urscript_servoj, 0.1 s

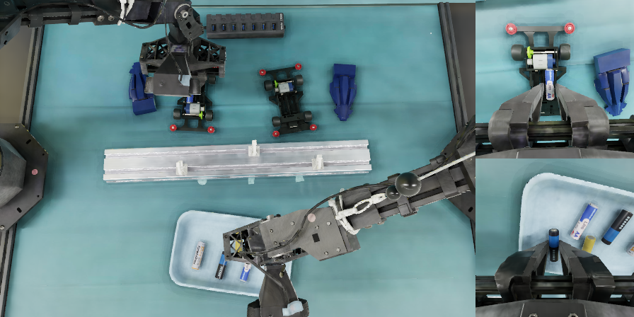R joints 16 29 5 0 56 -78, -125 -40 19, 1 0 -100, -8 100 0, 12. L joints 32 24 11 -11 63 131, 180 107 32, -22 1 -98, 5 100 0, 16. Camera -180 9 792, 27 0 -96, 0 -100 0
servoj([0.2865, 0.5018, 0.0860, -0.0002, 0.9777, -1.3646]) # right
rq_move(208) # right
servoj([0.5523, 0.4268, 0.1834, -0.2004, 1.0958, 2.2799]) # left
rq_move(193) # left

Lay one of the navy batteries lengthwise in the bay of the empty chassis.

servoj([0.2871, 0.5008, 0.0693, -0.0003, 0.9940, -1.3641]) # right
rq_move(255) # right
servoj([0.5519, 0.4232, 0.1720, -0.1988, 1.1104, 2.2758]) # left
rq_move(196) # left
